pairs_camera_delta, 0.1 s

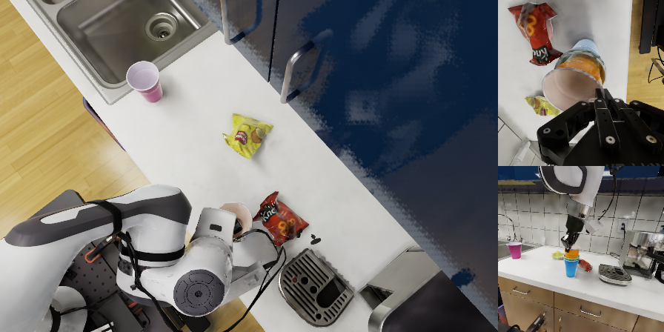R -76 149 844, -2 -8 100, -86 50 3, 6. Camera 1029, 0 -26 -96

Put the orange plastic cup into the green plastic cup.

position x=+3 y=+3 z=+14 rotation rx=-0.2 ry=+1.2 rz=-0.1 grip=-6
